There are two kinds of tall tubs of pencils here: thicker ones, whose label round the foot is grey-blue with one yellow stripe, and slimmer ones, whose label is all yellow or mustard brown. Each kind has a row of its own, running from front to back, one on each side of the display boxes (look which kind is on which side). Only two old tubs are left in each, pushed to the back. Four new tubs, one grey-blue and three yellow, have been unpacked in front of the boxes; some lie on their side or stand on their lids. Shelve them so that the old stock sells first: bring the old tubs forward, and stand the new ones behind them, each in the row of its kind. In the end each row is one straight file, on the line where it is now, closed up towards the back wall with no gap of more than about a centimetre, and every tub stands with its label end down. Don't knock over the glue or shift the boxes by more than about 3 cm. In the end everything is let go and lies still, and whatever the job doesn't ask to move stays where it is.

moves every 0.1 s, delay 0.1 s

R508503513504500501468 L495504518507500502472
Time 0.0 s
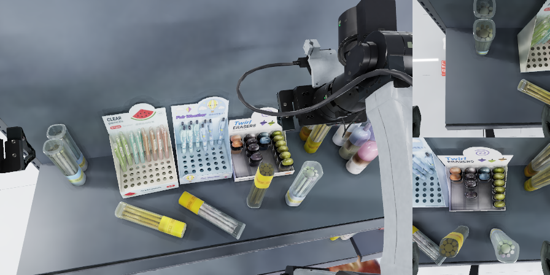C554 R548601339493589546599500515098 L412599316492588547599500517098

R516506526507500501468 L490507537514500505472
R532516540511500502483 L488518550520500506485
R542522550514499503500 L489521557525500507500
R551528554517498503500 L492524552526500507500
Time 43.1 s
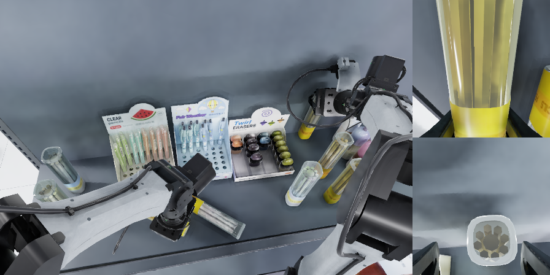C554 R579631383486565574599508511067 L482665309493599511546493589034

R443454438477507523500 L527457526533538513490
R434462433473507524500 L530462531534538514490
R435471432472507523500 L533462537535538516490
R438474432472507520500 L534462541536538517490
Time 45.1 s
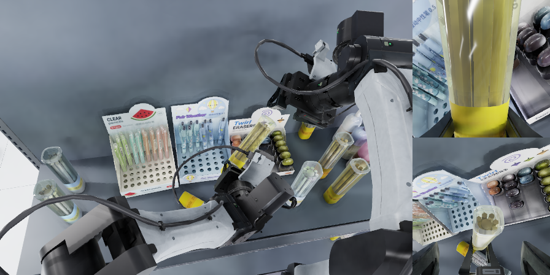C554 R541608350465583544589544488067 L518650342492542591585550484034

L507482508506498494490
L506486506505498495490
L503492503503499497490
L501498501
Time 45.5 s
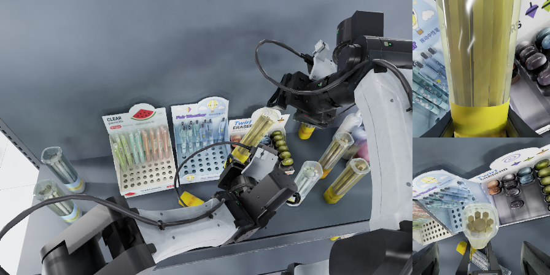C554 R541608350465583543589544488067 L520645344493537593587547488034

L500502500
L499503499
L499503499
L499503499
L499502499
L499502499
L499502499
L499502499
L500502499
L499502499
L500502499
L499502499
L499502499
L499502499
hold
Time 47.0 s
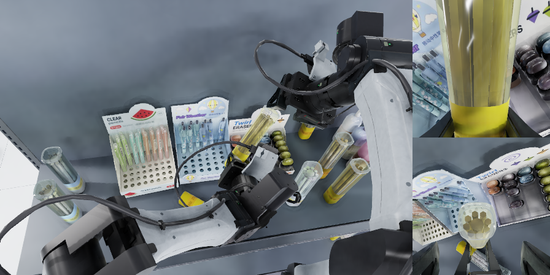C554 R541608350465583543589544488067 L520645344492536593588547489034

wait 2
R495506510503500501500
R491513520506500502500
R486521521505500503500
R484523520503501503500
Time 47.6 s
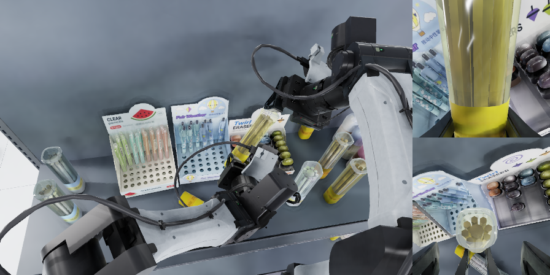C554 R539612352464582544589544490067 L520645344492536593588547489034

R487517514501501503500
R490513508500502503500
R496507506500502502500
R497504504
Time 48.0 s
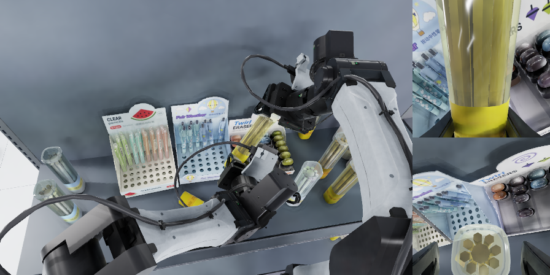C554 R536619354462582543588546490067 L520645344493537593588547489034

R498499504
R498499503
R498499502
R498500502
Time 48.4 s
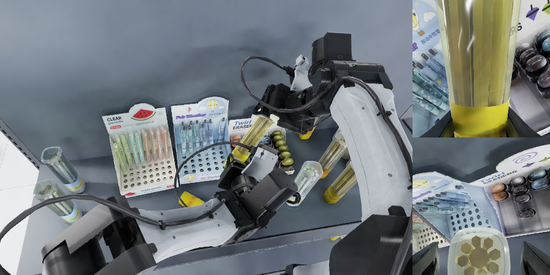C554 R535620355462581544588546490067 L520645344493537593588547489034

R499500502
hold
hold
hold
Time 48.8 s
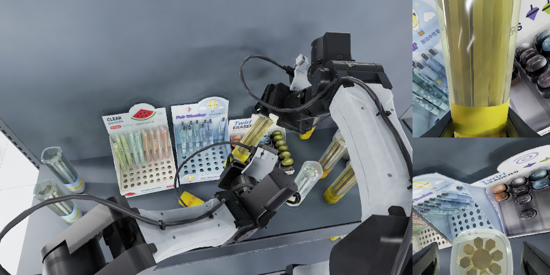C554 R535619355462581544588547489067 L520645344493537593588547489034

R500500501499500500460
R500500501499500500460
R500500501499500500460
R499499501500500500464
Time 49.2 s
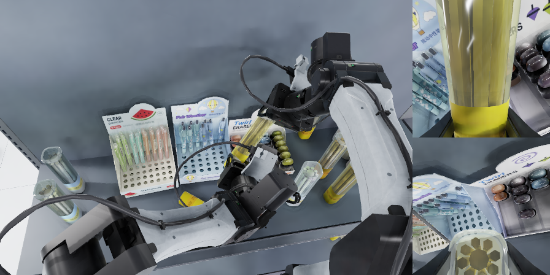C554 R535620355462581544588547488038 L519645344492537593588547489034

R499499500500500500464
R499499500500500500464
L500499500500500500540
L500499500500500500540
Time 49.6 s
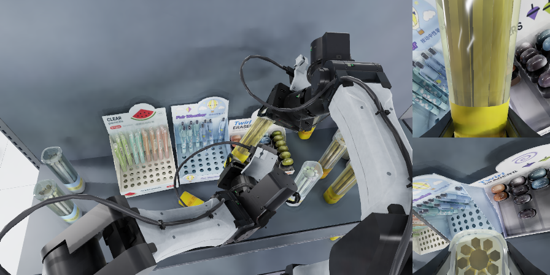C554 R535620355462582544588547488038 L519645344492537593588547489037

L500499500500500500540
R501498500 L500499500500500500510
R501497500 L500499500500500500505
R501497500
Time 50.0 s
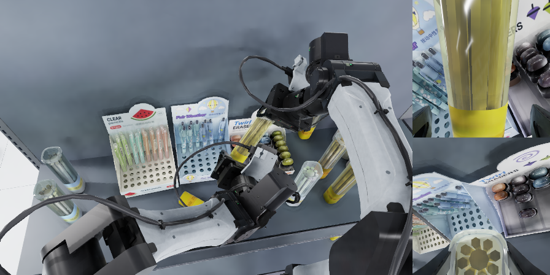C554 R535620355462582543588547489038 L519645344492537593588547489080

R501498500
hold
L500498486497501503500
L499496472495503507500
L497497462487509515500
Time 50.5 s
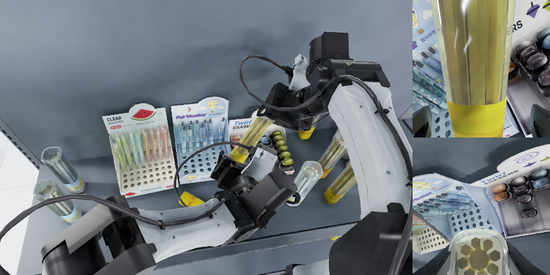C554 R535620355462582543588547489038 L519646343492538592587548487081

L493498458482515521500
R506490501500500499490 L483508466473522529500
R512481503499499498490 L477518473466529536500
R529468512504497491490 L470526478461535539500
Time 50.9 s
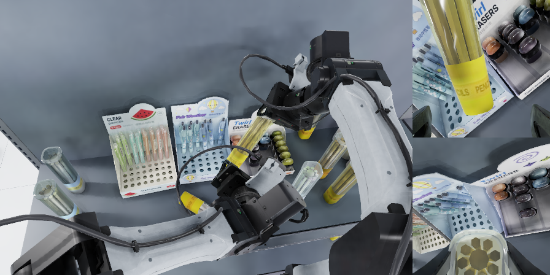C554 R535618355462582544588547489038 L519643332499551586573559466081

R544465518507495485490 L468527480458539538500
R559466518510492480490 L467523479456544532500
R565468515512489477490 L467518477455547526500
R568468510513488479490 L466517475454550518485
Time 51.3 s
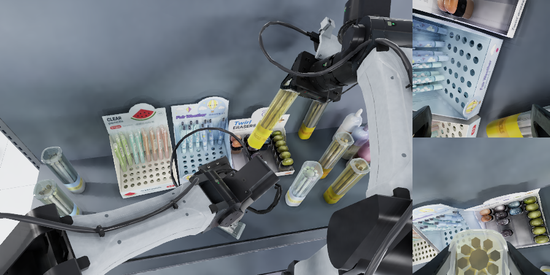C554 R549602363472580554593536495038 L508649330500579561533557425081

R567466507514487483490 L467517473453552511485
R562469506514487484490 L474519473456553502492
R555474506514486484490 L481522474458552496500
R541484509512486485490 L492529475464548492500
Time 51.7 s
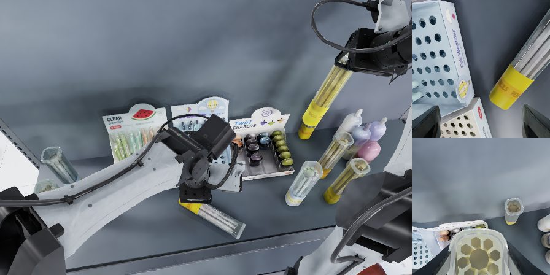C554 R575588366486574566599516503038 L496651329508596525491526404066

R533491514512487486490 L499532476469543490500
R517504516507489492490 L504530477476533491500
R507513517504491496490 L506525481482524492500
R501512515502493498490 L506516484488515494500
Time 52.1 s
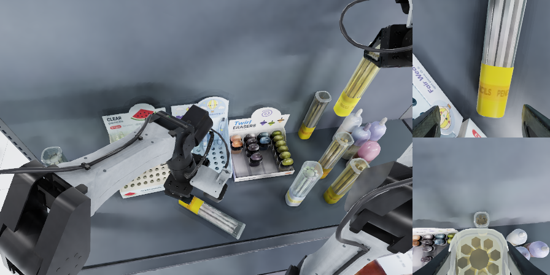C554 R585585368491569571599503511038 L493660327517598496457504410066

R501512512501495500490 L504509487490508496500
R500507509502496500490 L503505489492504497500
R500507508502496501490 L502505490492502498500
R499507508501496501490 L501506490492501498500
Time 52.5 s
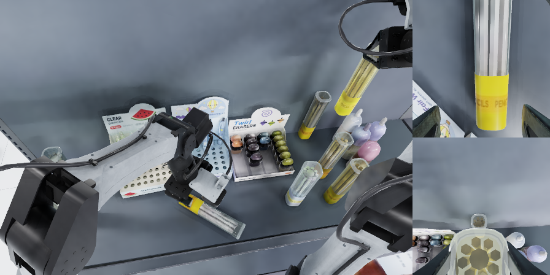C554 R586586369490569571599501513038 L494662326519598492449503414066

R499505507502496501490 L501506490492500498500
R499504506501497501490 L501505491493500499500
R500505505 L500504493494500500500
R500503503 L500501496497500500500
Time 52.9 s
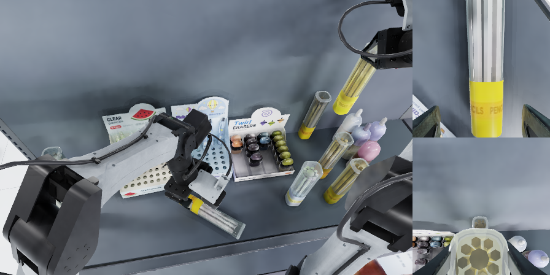C554 R586587370488568572599502515038 L495663324521597487448500415066

hold
hold
hold
hold
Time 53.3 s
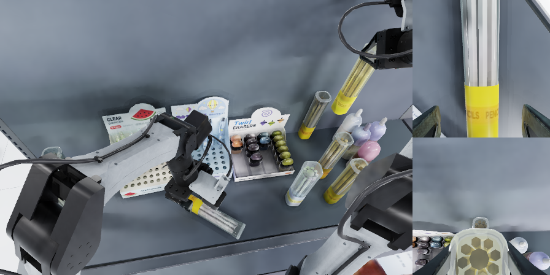C554 R586588371487568572599502516038 L495664323521597485448498415066

hold
R502501502502500499490 L504509502502500499500
R503501504504500498490 L509519504504499498500
R504509505504501497490 L510529500503499498500
R503510503506501496490 L510536495501500500500
R501511501507501495490 L508532493499499501500
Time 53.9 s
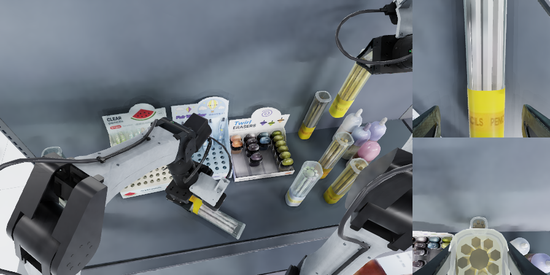C554 R587594373486569571599504516038 L495667324522597487448500415066

R500511500509501494490 L507526492499499501500
R501516501509501494490 L504516494
R501522502508501495490 L503510497
R502527504507501495490 L503507498
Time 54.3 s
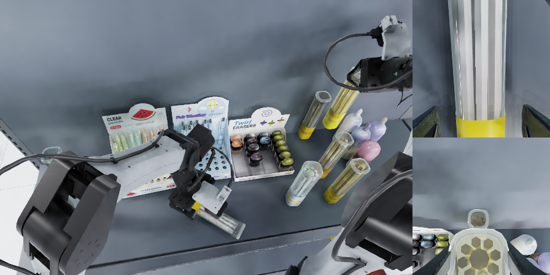C554 R586606372486569571599503516038 L496673322521597485448498415066

R502529504507501495490 L502507498
R500529508507501495490 L502507497
R499527512507501495490 L502507496
R498524516507502495490 L501505497
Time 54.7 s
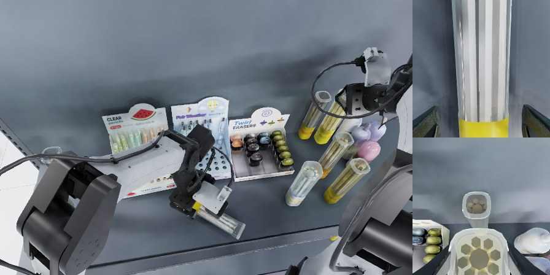C554 R586622372486569571599503517038 L497674322522597486448499414066

R499524518506502496490 L501504498
R500524518504503497490 L500503500
R501526517502503498490 L499502500
R500524512499503499490 L499502499
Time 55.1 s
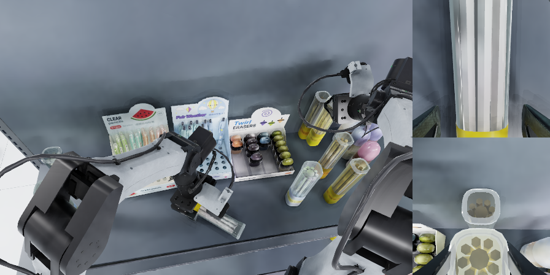C554 R583632376485567573598501518038 L497675322522597486449499414066

R499520507498503500490
R501511503498504500490
R502505502499504499490
R503503501499503499490
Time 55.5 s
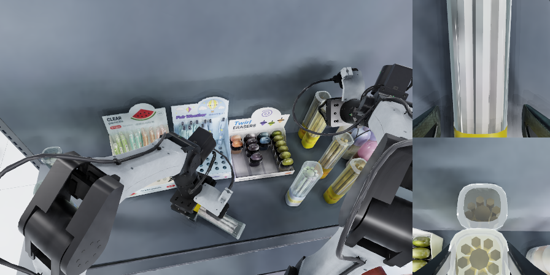C554 R583637378485567572598502518038 L497675321521597486449499414066

R502503500499503499490
R501504500499503499490
R501504500499503499490
R501503500
